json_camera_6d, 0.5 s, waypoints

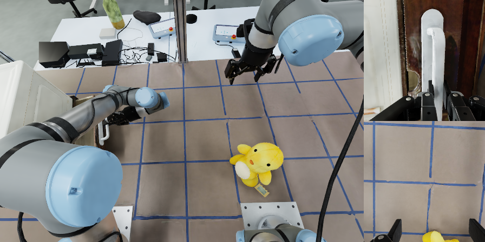R 227 -147 550, 8 41 91, 99 -10 -4, 88. L -364 11 716, -93 35 11, 24 35 90, 16. Camera 792, -5 -42 -91
{"right": {"position": [0.227, -0.147, 0.550], "rotation": [-0.071, -0.907, 0.415, 0.994, -0.097, -0.043], "gripper": 0.088}, "left": {"position": [-0.364, 0.011, 0.716], "rotation": [-0.281, -0.866, 0.414, 0.241, 0.354, 0.903], "gripper": 0.016}}

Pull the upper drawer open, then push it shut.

{"right": {"position": [0.227, -0.147, 0.550], "rotation": [-0.071, -0.907, 0.415, 0.994, -0.097, -0.043], "gripper": 0.088}, "left": {"position": [-0.446, 0.034, 0.708], "rotation": [-0.280, -0.867, 0.412, 0.242, 0.351, 0.905], "gripper": 0.000}}
